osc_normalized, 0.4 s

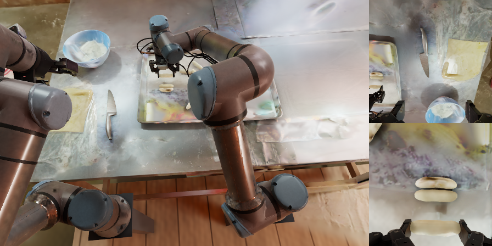R 640 63 47, 0 -1 -100, 7 100 -1, 71. L 373 371 405, 46 2 -89, 1 100 3, 87. Camera -108 19 927, 47 -3 -88, -8 -100 -1

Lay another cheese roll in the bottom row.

[-0.019, 0.004, -0.008, 0.000, 0.000, 0.000, 0.26, 0.000, 0.000, 0.000, 0.000, 0.000, 0.000, -1.00]
